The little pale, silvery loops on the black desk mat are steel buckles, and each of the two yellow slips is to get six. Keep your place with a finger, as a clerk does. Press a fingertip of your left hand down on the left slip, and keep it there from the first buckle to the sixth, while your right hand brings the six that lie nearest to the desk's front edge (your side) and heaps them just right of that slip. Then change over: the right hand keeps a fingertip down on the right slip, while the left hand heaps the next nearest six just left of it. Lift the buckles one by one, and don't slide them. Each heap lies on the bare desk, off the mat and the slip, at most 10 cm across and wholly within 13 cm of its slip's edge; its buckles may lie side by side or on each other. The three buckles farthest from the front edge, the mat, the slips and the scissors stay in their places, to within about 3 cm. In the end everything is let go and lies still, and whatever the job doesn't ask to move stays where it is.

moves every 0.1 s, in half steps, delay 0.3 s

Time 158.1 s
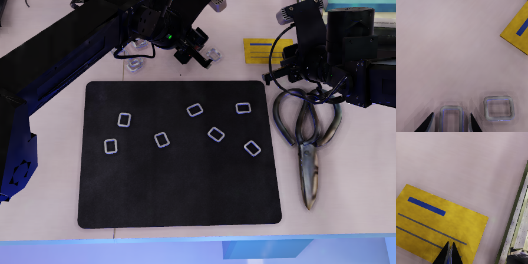C562 R548676378469569566591499542000 L508678383547579539565499424026

R503518488492502498500 L498504498
R503518488492502500500 L496504498
R505518488492502498500 L496504498
R503518488492500498500 L496504498
R503518488492500498500 L498504498
R503518488492502500500 L496506498
R503518488492502500500 L496506498
R503518488492502498500 L498504498
R503518488492500498500 L498504498
R505518488492500498500 L496504498
R503518486492502500500 L496504498
R503518488492502500500 L498504498
R503518488492502498500 L498504498
R503518488492500498500 L498504498
R503518488492500498500 L496504498
R503518486492502498500 L496504498
R503518488492502500500 L498504498
R503518488492502500500 L498504498
R503518488492502498500 L496504498
R503518488492500498500 L496504498
R505518488492500498500 L498504498
R503518488492502498500 L498494498
R503518488492502500500 L496484498
R505518488492502500500 L507470474500498502514
R503518488492502498500 L520456455502498500514
R503518488492500498500 L531456439504500498508
R505518488492502498500 L541458438506502494500
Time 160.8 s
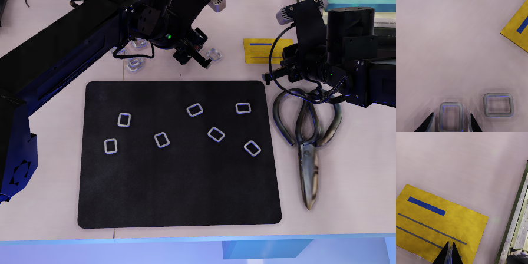C562 R548676378469569566591500542000 L507678381545580538566499425031

R503518488492502498500 L539462442506500494500
R503518488492502498500 L528468467506498494500
R505518488492502498500 L528470465508498494500
R503518488492502498500 L530474451506498494500
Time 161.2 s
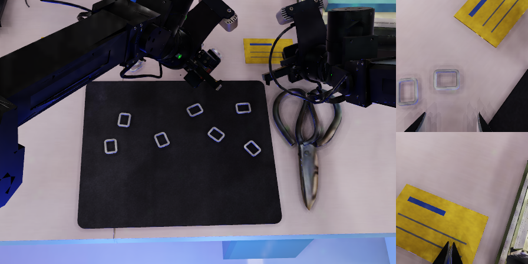C562 R548676378469569566591500542000 L512675367544582536565499424039

R503518488492502498500 L535474442506498494500
R503518488492502498500 L532470461506500494500
R505518488492502498500 L530474463506500494500
R503518488492502498500 L530478451506498494500
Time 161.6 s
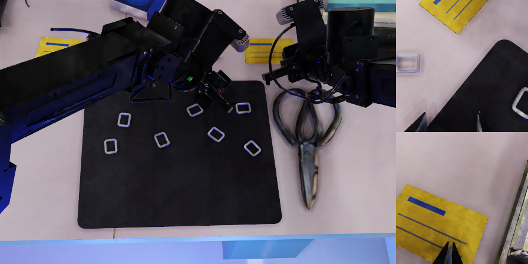C562 R548676378469569566591500542000 L517674357544582537566499425039

R503518488492502498500 L531478441506496494500
R505518488492502498500 L530474461506500494500
R505518486492502498500 L528476467506500494500
R503518488492502498500 L524480467506498494500
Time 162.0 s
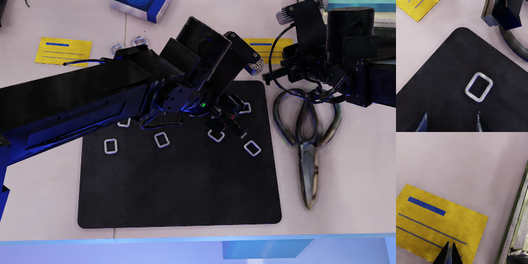C562 R548676378470569566591500542000 L521674346543582538566500425039

R503518488492502498500 L522482465504496494500
R503518486492502498500 L525480471504500492500
R503518486492502498500 L521480479504500494500
R503518488492500498500 L517482485504498494500
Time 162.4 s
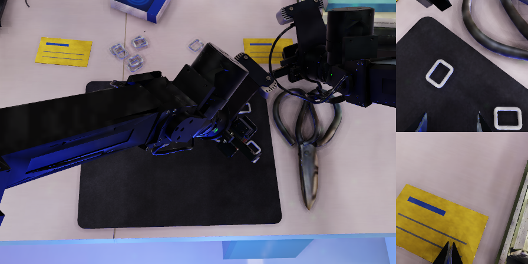C562 R548676378470569566591499542000 L525674337543582538566500425039

R505518488492500498500 L513482487504498494500
R503518486492502500500 L517482487504500494500
R503518486492502500500 L516480491504500494500
R503518488492502498500 L512480495504500494500
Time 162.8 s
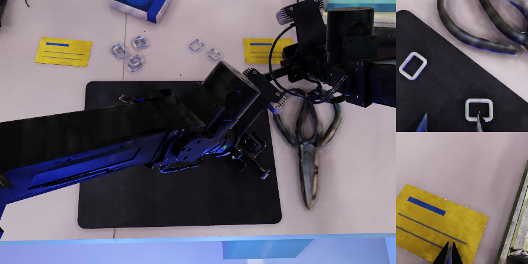C562 R548676378470569566591499542000 L526674334543582539566500425039

R503518488492500498500 L510484494504500494500
R505518488492500498500 L512488495506500494500
R503518488492502500500 L512488495506500494500
R503518486492502500500 L512482499504500494500
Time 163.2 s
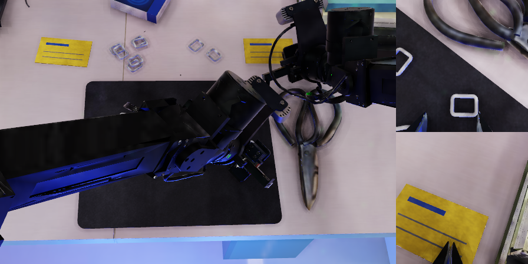C562 R548676378470569566591499542000 L528675331543581538566500425039

R503518488492502498500 L510480504504500494500
R503518488492500498500 L508480506504500494500
R503518488492500498500 L508478506504500494500
R503518486492502498500 L508478506504500494500
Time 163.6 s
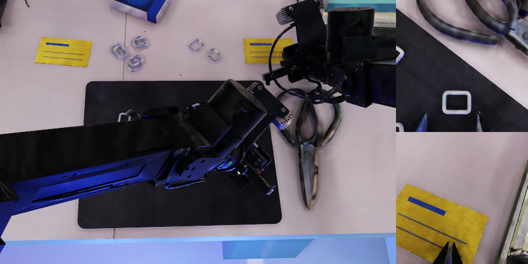C562 R548676378469569566591499542000 L528676330544581539566500425039

R503518486492502500500 L508480506504500494500
R505518488492502500500 L508480506504500494500
R503518488492502498500 L508478506504500494500
R503518488492500498500 L508480506504500494500
R505518488492502498500 L508480504504500494500
R503518486492502498500 L508480506504500494500
R503518488492502500500 L508480506504500494500
R505518488492502498500 L508480504504500494500
R503518488492500498500 L508480504504500494500
R503518488492500498500 L508480504504500494500
R503518486492502500500 L508480504
R503518486492502500500 L508480504
R503518488492502498500 L508480504
R503518488492500498500 L508480504
R503518488492500498500 L506484504
R503518488492502500500 L504492502
R503518488492502500500 L502496500
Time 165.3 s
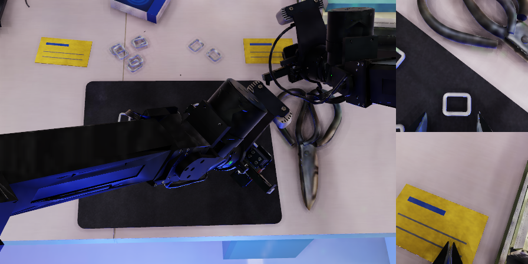C562 R548676378469569566591500542000 L529674331545580540566500425039

R503518488492502498500 L502496500
R503518488492500498500 L502496500
R505518488492502498500 L502496500
R503518488492502498500 L506500502
R503518488492502500500 L508506502
R503518488492502498500 L510508504
R503518488492502498500 L508516502498502502500
R503518488492502498500 L504520502
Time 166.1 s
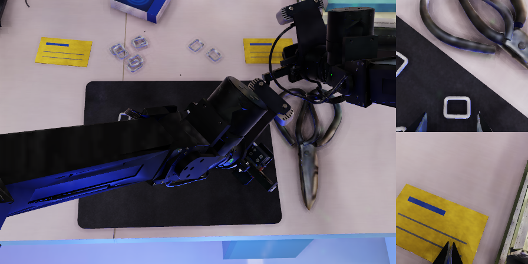C562 R548676378469569566591500542000 L529673331546579541566500425039

R503518488492502498500 L502520500500504502500
R503518488492500498500 L500518500
R505518488492500498500 L500516500
R503518486492502500500 L498518498
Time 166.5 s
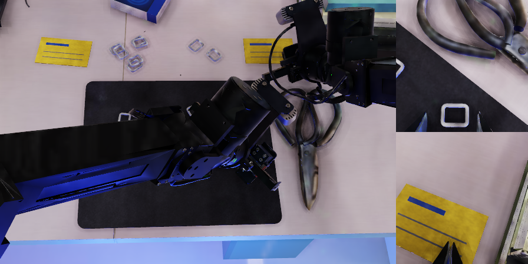C562 R548676378470569566591499542000 L530675332546579540566500425039

R503518486492502500500 L498518498
R503518488492502498500 L498518498
R503518488492500498500 L498518498
R505518488492502498500 L498518498
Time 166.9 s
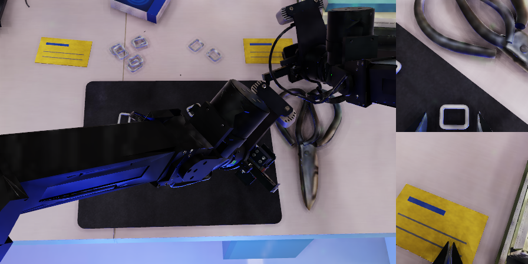C562 R548676378469569566591500542000 L531676332546579541566501425039

R503518486492502498500 L496518498
R503518488492502498500 L500500500500500500500
R503518488492502498500
R503518488492502498500 L498504500
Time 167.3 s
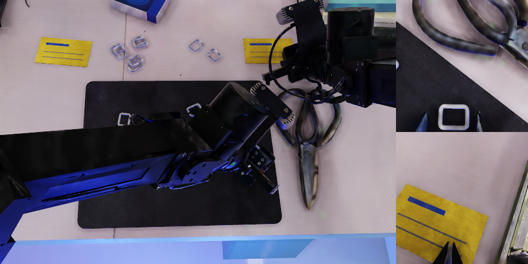C562 R548676378469569566591500542000 L531677332547578541566501425039

R503518488492502498500 L498504500
R505518488492502498500 L498504498500500502461
R503518488492502498500 L498504498500500502461
R503518488492502498500 L500504498500500500476
R505518488492502498500 L498504500500500500477
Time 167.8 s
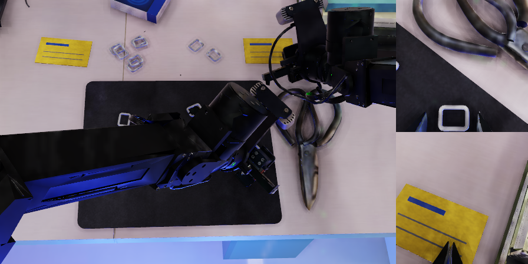C562 R548676378470569566591499542000 L531677332547578541566501425024

R503518488492500498500 L498502500500502502477
R503518488492502498500 L498504498498500502477
R503518486492502500500 L498504498
R505518486492502500500 L498504500
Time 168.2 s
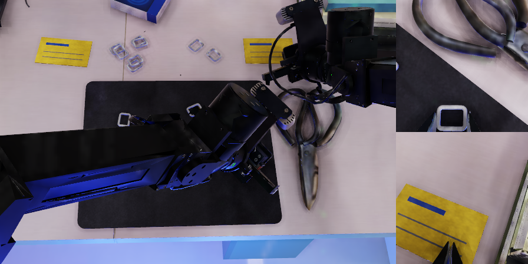C562 R548676378470569566591499542000 L531677332547578541566501425024

R503518488492500498500 L498504498
R503518488492500498500 L498504500
R503518486492502498500
R503518488492502500500 L498504500
R503518488492502500500
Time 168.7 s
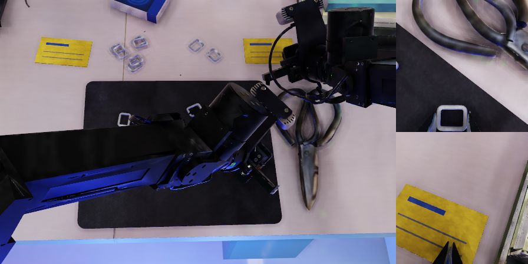C562 R548676378469569566591499542000 L531677332547578541566501425024

R503518486492502498500
R503518488492500498500
R503518488492500498500 L498490500
R503518486492502498500 L500478500
R503518486492502500500 L491466516500492500490
R503518488492502500500 L484454533502486498490
R503518488492502498500 L471464553502482500490
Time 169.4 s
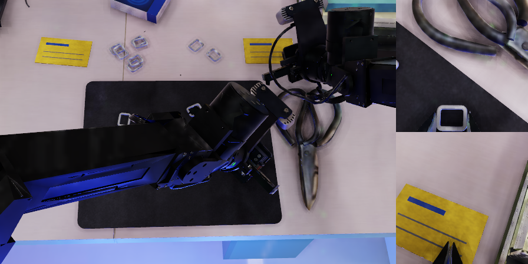C562 R548676378469569566591499542000 L530677331546579540566501424024

R503518488492500498500 L461480564500482500490
R503518488492500498500 L463492560498484502490
R503518486492502498500 L465502556498486502490
R503518486492502500500 L465506558498486502490
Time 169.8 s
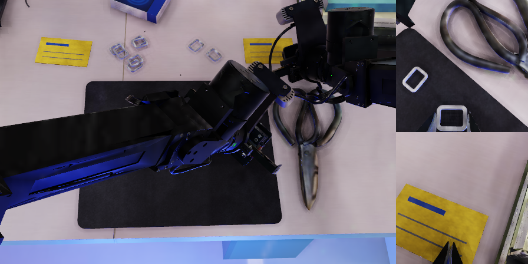C562 R548676378469569566591499542000 L527669340543578545572501431024

R503518488492502500500 L469506555498488502490
R503518488492502498500 L469508557498488500490
R503518488492500498500 L465510560498486500490
R503518486492500498500 L467512554498486502490
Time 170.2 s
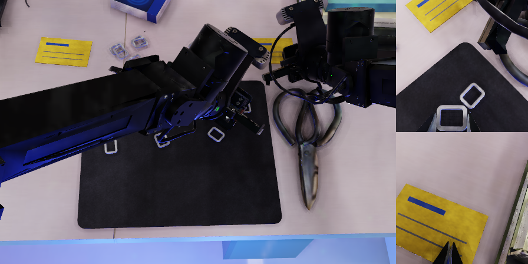C562 R548676378469569566591499542000 L520669352538579549579501438024

R503518486492502498500 L470514549498488502490
R503518488492502500500 L472518545498490502490
R503518488492502500500 L478518539500490500490
R503518488492500498500 L482514531500492500490
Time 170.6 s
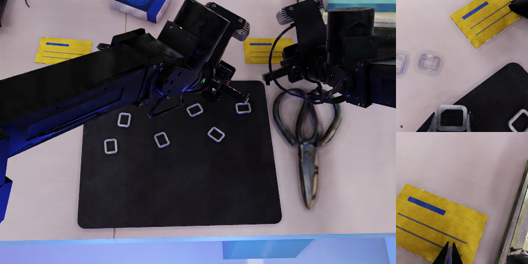C562 R548676378469569566591499542000 L513670364533579552584501446024

R503518488492500498500 L489508521
R503518486492502498500 L493512516500494500490
R503518488492502500500 L496518510498492500490
R505518488492502498500 L496520508498492502490
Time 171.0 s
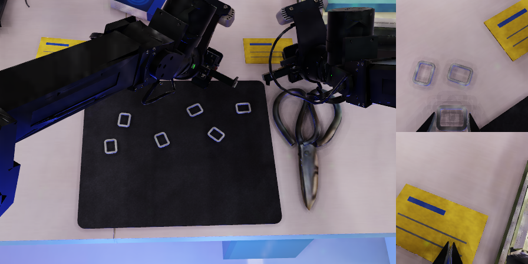C562 R548676378469569566591500542000 L509673370530579553587501450024

R503518488492502498500 L496516508500494502490
R503518488492502498500 L494514510500494500490
R503518488492502498500 L494516510500494500490
R503518488492502498500 L498512510502494500490
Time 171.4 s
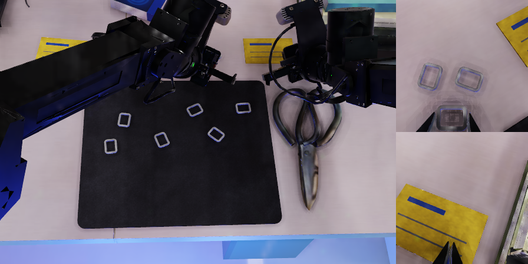C562 R548676378469569566591500542000 L509676371527580554589501454024

R503518488492502498500 L500506508502496500514
R503518486492502498500 L500504504502498498508
R503518486492500498500 L500504502500498500505
R503518488492500498500
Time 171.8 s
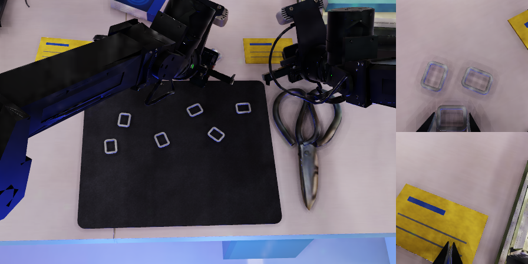C562 R548676378470569566591499542000 L508678373526580555590501457028

R503518488492502500500
R503518486492502500500 L498504500
R503518488492502498500 L500504500
R503518488492500498500
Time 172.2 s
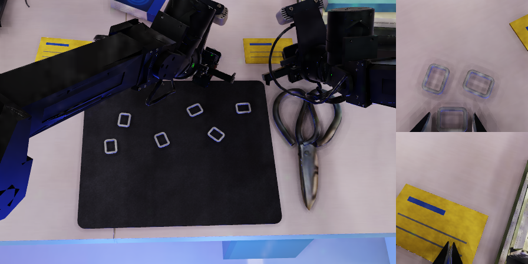C562 R548676378470569566591499542000 L508678373525580555590501457032

R503518488492500498500
R503518486492502500500
R503518486492502500500
R503518488492502498500
R503518488492500498500 L500492498
R503518488492500498500 L500482498
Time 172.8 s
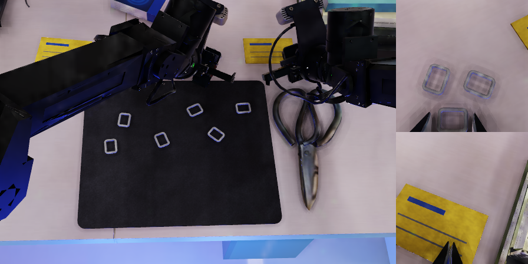C562 R548676378469569566591499542000 L508678373525580555590501457032

R503518486492502500500 L485468479502488500500
R503518486492502500500 L472456463502474498500
R503518488492502498500 L464456450504470496500
R503518488492500498500 L461468446504472496500
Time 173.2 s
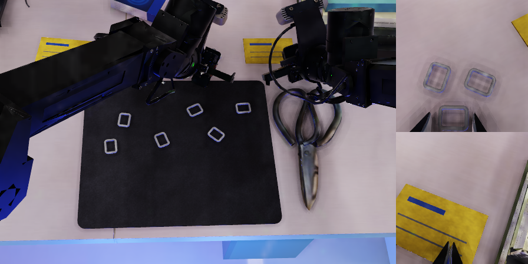C562 R548676378469569566591499542000 L506677371522581554591502460032

R503518488492500498500 L455480446504474498500
R503518486492502498500 L471484469504484498500
R503518488492502500500 L473484469506484496500
R505518488492502500500 L464488456504480496500
